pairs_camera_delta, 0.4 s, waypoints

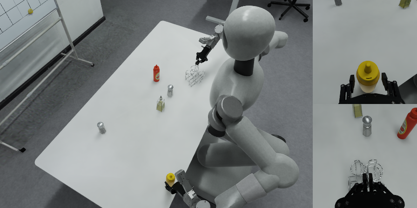R 285 -285 1533, -57 80 21, -68 -60 43, 3. L 80 389 1118, -47 -22 85, 82 -47 33, 58. Camera 1232, 0 -58 -81

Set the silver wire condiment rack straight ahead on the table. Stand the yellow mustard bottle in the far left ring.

R: position x=-26 y=-11 z=-20 rotation rx=+0.4 ry=+0.0 rz=+0.1 grip=-3 | L: position x=-3 y=-2 z=+3 rotation rx=-0.2 ry=+0.1 rz=+0.0 grip=-27
